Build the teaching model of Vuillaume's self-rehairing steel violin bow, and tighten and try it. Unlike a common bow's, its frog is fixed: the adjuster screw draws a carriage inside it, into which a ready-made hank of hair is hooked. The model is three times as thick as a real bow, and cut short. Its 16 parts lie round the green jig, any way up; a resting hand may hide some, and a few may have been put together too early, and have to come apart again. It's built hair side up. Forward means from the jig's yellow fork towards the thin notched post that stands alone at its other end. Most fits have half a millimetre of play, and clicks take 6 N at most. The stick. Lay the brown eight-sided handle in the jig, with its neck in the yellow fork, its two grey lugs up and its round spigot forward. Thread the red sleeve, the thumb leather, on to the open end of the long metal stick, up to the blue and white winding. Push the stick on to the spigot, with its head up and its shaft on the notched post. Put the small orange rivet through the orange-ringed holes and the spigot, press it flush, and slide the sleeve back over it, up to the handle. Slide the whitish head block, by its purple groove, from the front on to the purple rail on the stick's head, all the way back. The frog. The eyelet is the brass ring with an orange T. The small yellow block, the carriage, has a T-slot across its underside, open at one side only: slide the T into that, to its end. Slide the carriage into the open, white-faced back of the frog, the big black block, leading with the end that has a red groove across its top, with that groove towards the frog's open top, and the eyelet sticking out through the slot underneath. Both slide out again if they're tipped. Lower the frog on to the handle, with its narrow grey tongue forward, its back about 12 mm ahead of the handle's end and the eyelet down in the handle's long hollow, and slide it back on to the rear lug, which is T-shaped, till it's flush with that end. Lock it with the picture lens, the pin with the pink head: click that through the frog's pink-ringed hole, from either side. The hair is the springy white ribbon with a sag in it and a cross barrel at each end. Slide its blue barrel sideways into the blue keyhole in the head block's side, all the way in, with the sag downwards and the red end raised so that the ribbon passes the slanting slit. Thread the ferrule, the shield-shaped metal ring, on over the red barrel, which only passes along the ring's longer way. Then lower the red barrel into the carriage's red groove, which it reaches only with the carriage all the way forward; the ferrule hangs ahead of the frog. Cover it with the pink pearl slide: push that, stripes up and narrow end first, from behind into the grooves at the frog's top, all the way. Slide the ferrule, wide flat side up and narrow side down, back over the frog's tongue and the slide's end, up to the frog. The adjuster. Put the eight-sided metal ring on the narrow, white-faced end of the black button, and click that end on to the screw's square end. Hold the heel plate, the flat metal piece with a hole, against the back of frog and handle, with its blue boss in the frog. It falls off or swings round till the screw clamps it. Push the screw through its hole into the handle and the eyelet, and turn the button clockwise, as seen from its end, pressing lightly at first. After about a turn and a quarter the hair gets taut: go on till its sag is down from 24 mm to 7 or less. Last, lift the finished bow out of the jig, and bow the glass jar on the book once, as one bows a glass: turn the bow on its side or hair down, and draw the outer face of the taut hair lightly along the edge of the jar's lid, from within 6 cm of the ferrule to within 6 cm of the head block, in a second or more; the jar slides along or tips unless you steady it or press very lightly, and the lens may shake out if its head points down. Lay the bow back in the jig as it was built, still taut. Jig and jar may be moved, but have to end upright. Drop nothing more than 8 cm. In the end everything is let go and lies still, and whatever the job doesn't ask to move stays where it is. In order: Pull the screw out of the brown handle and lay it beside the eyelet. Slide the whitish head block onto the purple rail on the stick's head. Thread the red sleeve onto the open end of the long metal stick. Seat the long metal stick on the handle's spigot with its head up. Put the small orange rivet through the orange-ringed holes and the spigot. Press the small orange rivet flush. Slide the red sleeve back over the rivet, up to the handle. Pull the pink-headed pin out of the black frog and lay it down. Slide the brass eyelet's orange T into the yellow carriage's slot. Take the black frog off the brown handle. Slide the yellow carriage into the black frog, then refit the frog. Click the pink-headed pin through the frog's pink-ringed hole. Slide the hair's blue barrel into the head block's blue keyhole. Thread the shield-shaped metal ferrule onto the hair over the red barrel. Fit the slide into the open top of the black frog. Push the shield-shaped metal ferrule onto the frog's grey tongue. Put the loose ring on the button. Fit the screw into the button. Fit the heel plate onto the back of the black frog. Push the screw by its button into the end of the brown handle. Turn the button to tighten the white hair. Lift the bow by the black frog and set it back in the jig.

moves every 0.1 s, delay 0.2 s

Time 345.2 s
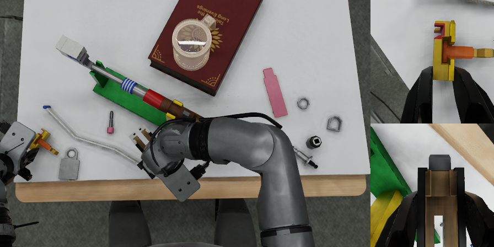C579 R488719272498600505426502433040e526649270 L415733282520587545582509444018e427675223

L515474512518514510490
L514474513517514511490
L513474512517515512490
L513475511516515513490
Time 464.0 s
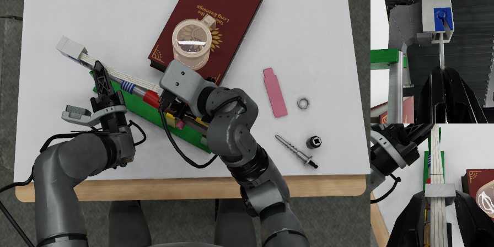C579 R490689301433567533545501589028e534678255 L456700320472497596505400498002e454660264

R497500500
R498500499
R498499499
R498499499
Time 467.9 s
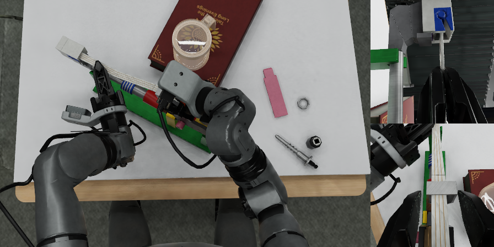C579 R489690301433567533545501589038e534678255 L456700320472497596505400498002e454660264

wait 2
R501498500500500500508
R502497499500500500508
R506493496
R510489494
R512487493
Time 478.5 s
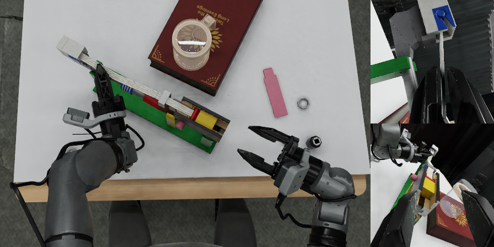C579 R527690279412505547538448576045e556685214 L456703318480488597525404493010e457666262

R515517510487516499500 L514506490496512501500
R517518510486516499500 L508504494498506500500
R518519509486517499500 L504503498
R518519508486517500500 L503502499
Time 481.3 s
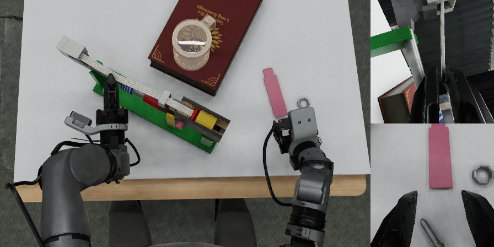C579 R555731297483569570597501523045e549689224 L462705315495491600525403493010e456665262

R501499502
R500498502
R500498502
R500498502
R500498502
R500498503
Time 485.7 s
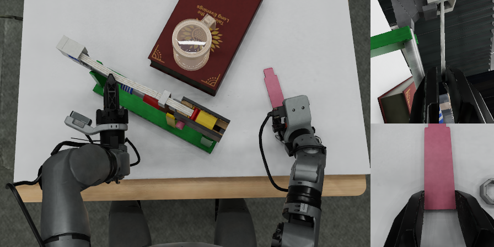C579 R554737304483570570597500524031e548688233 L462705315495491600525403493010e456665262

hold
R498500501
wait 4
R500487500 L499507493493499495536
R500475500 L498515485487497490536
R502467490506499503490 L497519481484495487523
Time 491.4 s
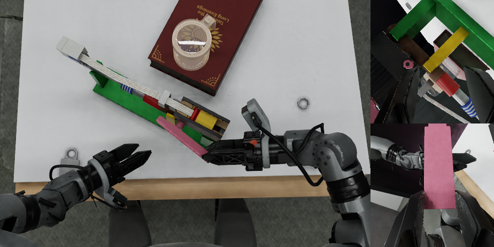C579 R508686273403523498519586548031e569671238 L480713278579536549444576534046e425658243

R501496502 L511484497491506478500
R501496502 L512482498491505478500
R501496502 L513479498492503477500
R501496502 L514478498492502477500
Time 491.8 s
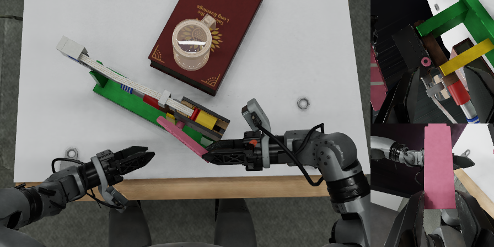C579 R508687273403523498519586548031e569671238 L483709276589521540465589530046e426660244

R501496502 L516474498499502479500
R501496502 L517472498506503480500
R501496502 L517471498511503483500
R501497502 L515473499512503486500
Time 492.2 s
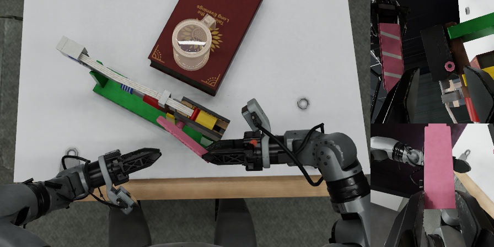C579 R508686273402522498519586548031e569671238 L490701275594498534493596528046e428663245

R501498501 L512477500511502488500
L511481499509502490500
L508484500508501492500
L506486500507501494500
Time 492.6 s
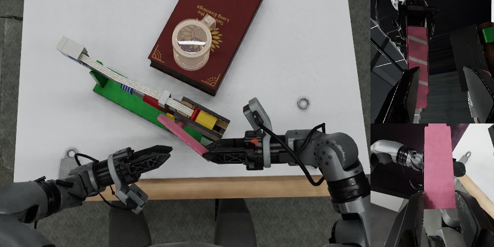C579 R508686273402521499518586548031e569671238 L494694274594480529507592539046e430666246

L505487500505501494500
L505488500504501494500
L505488500504500494500
L505488500505500495500
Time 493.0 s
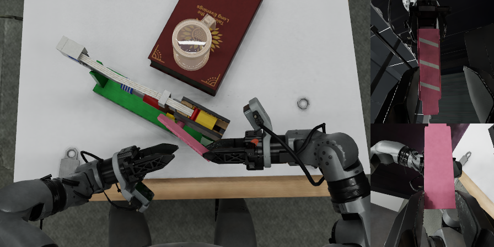C579 R508685273402521499518586548031e569671238 L496691274593473526513589545046e432667247

L504490500504500496500
L503492500502500496500
L502494500501500497500
L501495500
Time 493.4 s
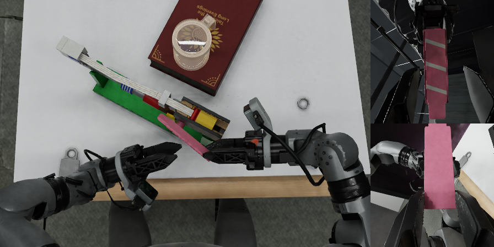C579 R508685273402521499518586548031e569671238 L497689274592470524515586548046e432667247

L500495500
L500496500
L500496500
L500496501
L500496501
L505494502
L511492502500500497500
L514490503500500497500
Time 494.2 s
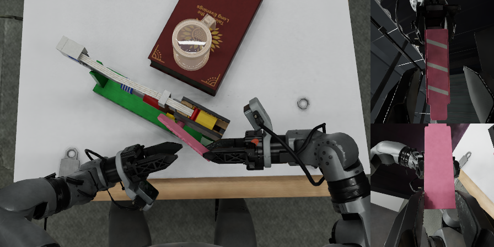C579 R509685273402521499518586548031e569671238 L498689274592470524516586548046e433668247

L513489503500500497500
L508491503
L507492503
L507491503
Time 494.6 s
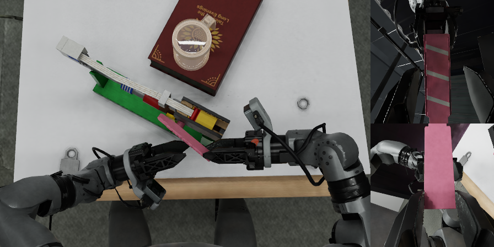C579 R509685273402521499518586548031e569671238 L502688274592469523516586548046e434668249

L508490503500499497500
L508491503500499497500
L507491503500499497500
L507491503
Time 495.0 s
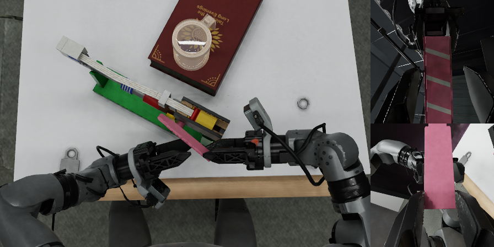C579 R509685273402521499518586548031e569671238 L504687275592469523516586548046e435668249

L504492502
L503492501
L501493501500500497460
L501493501500500497460
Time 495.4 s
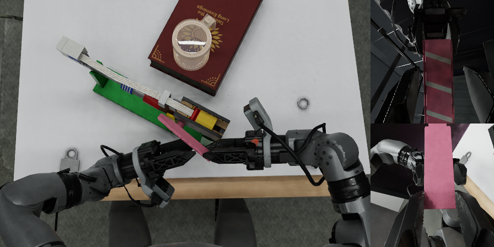C579 R509685273402521499518586548031e569671238 L505686275592469523516586548046e436668250

L501494502500499498470
L501495502500499498476
L501495502500499498476
L501495502500499498476
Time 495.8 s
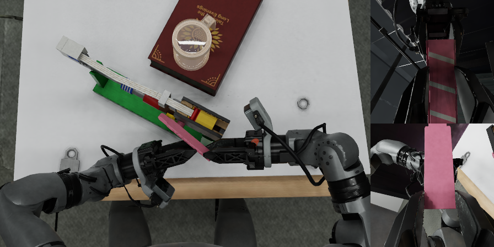C579 R509686274402521500519586548031e570671238 L506686275592468523517586549026e436668250

L501495502
L501495502
L501495502
L501496501
L501497501
R499501499 L500497501
R499501499 L500497501
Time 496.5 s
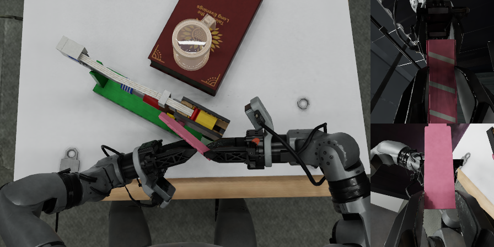C579 R509685274402521500518586548031e570670238 L506685275592468524517586549026e436668250

R499501499 L500497501
R499501499 L500497501500500499521
R499502499 L500497501500500499521
R499502499 L500498501500500499517
hold
R500502502
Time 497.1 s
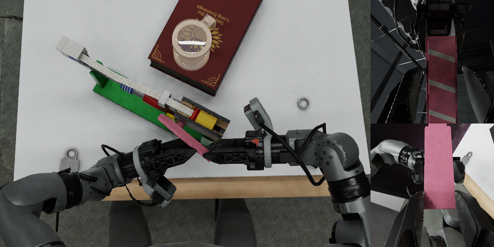C579 R509685273402520499517586547031e569671238 L506685276591467524518585549044e436668250

R500502502
R500502502
R501502502
R501502502
R501502502 L494503498
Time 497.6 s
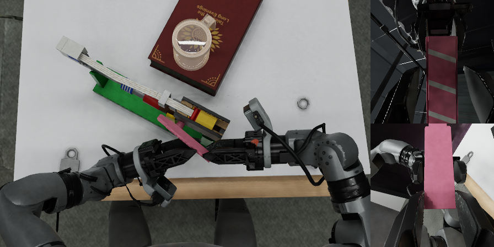C579 R508685273402520499517587547031e569671238 L506684276591467524518585549046e436668250

R501501502 L489505496
R501501502 L486506496
L487506496
L489505497
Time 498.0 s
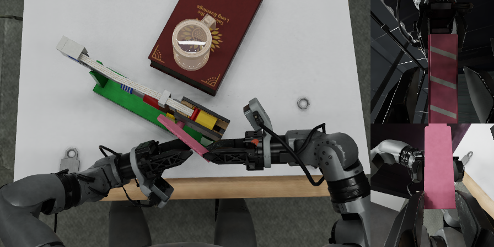C579 R508685273402520499517586547031e569671238 L503685275591466524519585549046e435668249

L491505497
L491505497
L491505497
L491505497
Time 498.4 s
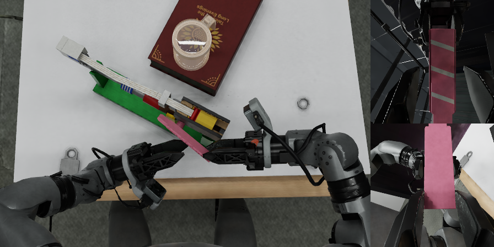C579 R509685273402521499518586547031e569671238 L500686274591466524519585549046e433668248

L494504498
L497503499
L498503499
L498502499
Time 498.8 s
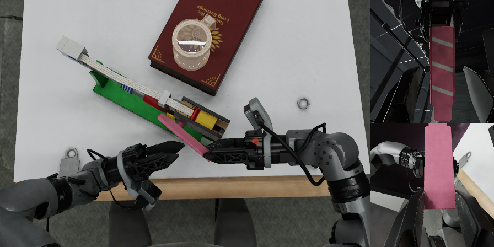C579 R509685273402521499518586548031e569671238 L498687274591466524519585549046e433668247

L498502498
L499502498
L499502498
L499502498
L500499504
L501496509
L502493514
L503491517
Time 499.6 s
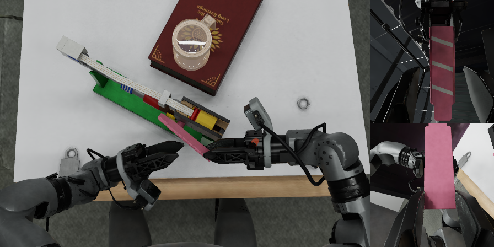C579 R509685273402521499518586548031e569671238 L498686275591466523519585549046e433667248

L506493513
L509495508
L507497504
L506496504
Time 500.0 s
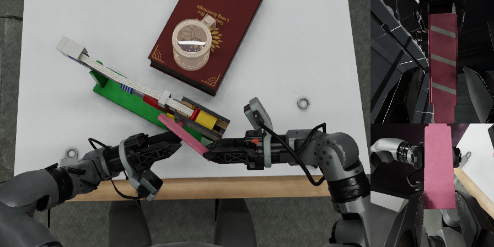C579 R509685273402521499518586548031e569671238 L500684279591467523519586548046e434666250

L507495503
L508495504
L507495503
L506495503
